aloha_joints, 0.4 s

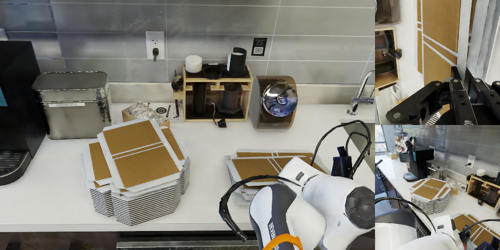R joints -126 72 80 -118 -48 151 -130, 486 -472 124, 75 9 -66, -65 -8 -75, 10. Camera -106 -212 777, 79 1 -62, 3 -100 2
[-2.201, 1.264, 1.397, -2.060, -0.845, 2.643, -2.271, 0.11]

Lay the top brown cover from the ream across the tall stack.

[-2.166, 1.082, 1.590, -2.025, -0.756, 2.495, -2.095, 0.00]
